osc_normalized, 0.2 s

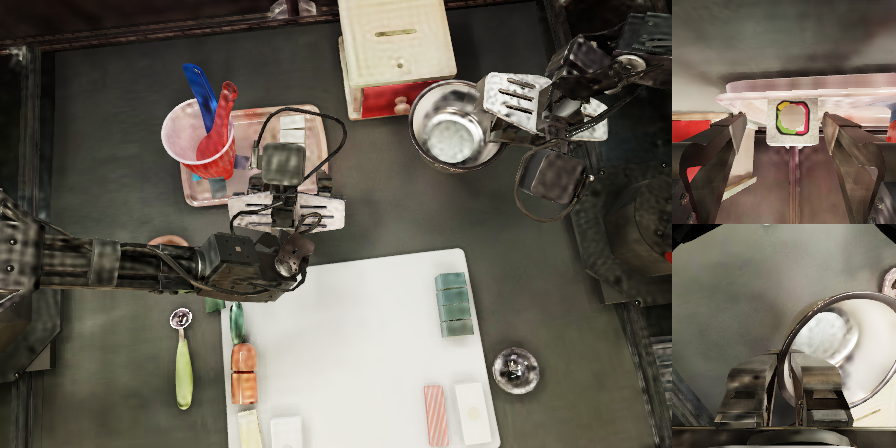R 128 -242 130, 7 24 -97, 25 94 25, 6. L 148 24 30, 81 -13 -58, 16 99 -1, 57. Camera -112 -12 714, 25 -2 -97, -11 -99 -1

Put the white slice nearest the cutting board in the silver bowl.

[0.000, 0.000, 0.000, 0.000, 0.000, 0.000, 1.00, 0.000, 0.000, 0.000, 0.000, 0.000, 0.000, -0.98]
